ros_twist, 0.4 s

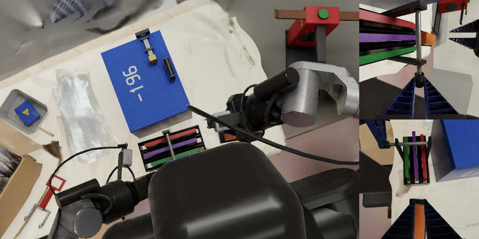R 228 -137 147, 2 54 -84, 100 -4 0, 18. L 148 9 115, 16 -86 -49, -1 -49 87, 17. Camera 125 9 1110, 16 -5 -99, -30 -95 0

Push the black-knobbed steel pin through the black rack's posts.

right_twist: {linear: {x: 0.000, y: 0.000, z: 0.000}, angular: {x: 0.00, y: 0.00, z: 0.00}}
right_gripper: {position: 0.017}
left_twist: {linear: {x: 0.011, y: -0.001, z: 0.000}, angular: {x: 0.00, y: 0.01, z: 0.01}}
left_gripper: {position: 0.000}
